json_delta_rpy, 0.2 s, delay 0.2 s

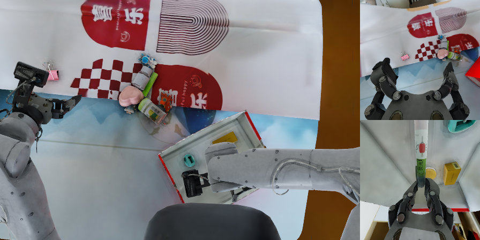R 297 -100 60, 6 -16 -99, 95 30 1, 18. L 452 362 225, 77 -19 -61, -25 -97 -2, 121. Camera 189 32 1287, 19 2 -98, 8 -100 0

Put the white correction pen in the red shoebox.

{"right": {"position": {"x": 0.0, "y": 0.0, "z": 0.4}, "rotation": {"roll": 0.1, "pitch": -0.2, "yaw": -0.1}, "grip": 0.25}}
